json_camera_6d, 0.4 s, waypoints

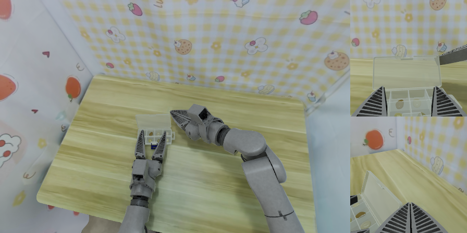R -7 -11 713, -63 -29 72, 65 -71 28, 0. L -86 71 718, 10 -79 60, 99 5 -10, 82. Camera 707, -7 -42 -91
{"right": {"position": [-0.007, -0.011, 0.713], "rotation": [-0.430, -0.647, -0.629, 0.649, -0.706, 0.283], "gripper": 0.000}, "left": {"position": [-0.086, 0.071, 0.718], "rotation": [-0.045, -0.605, -0.795, 0.994, 0.054, -0.098], "gripper": 0.082}}

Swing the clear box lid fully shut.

{"right": {"position": [-0.011, 0.028, 0.672], "rotation": [-0.433, -0.649, -0.626, 0.650, -0.706, 0.282], "gripper": 0.000}, "left": {"position": [-0.084, 0.077, 0.724], "rotation": [-0.044, -0.619, -0.784, 0.993, 0.058, -0.102], "gripper": 0.082}}
